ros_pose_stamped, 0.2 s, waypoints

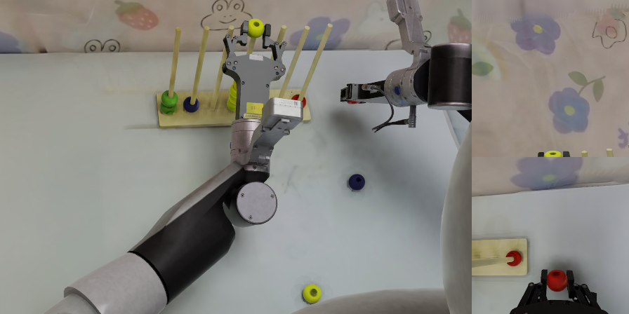R 546 -188 74, 48 12 -87, 1 -99 -13, 26. L 558 16 214, 94 -8 33, -6 -100 -7, 26. Camera 0 204 860, 47 -19 -86, -9 -98 16
right_pose: {position: {x: 0.5458, y: -0.1884, z: 0.0739}, orientation: {x: -0.967, y: 0.012, z: -0.247, w: 0.066}}
right_gripper: {position: 0.0261}
left_pose: {position: {x: 0.5579, y: 0.0157, z: 0.2135}, orientation: {x: 0.578, y: -0.045, z: 0.815, w: 0.003}}
left_gripper: {position: 0.0260}

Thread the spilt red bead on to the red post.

right_pose: {position: {x: 0.5440, y: -0.1870, z: 0.0718}, orientation: {x: -0.967, y: 0.012, z: -0.245, w: 0.068}}
right_gripper: {position: 0.0201}
left_pose: {position: {x: 0.5579, y: 0.0158, z: 0.2133}, orientation: {x: 0.579, y: -0.044, z: 0.814, w: 0.004}}
left_gripper: {position: 0.0202}
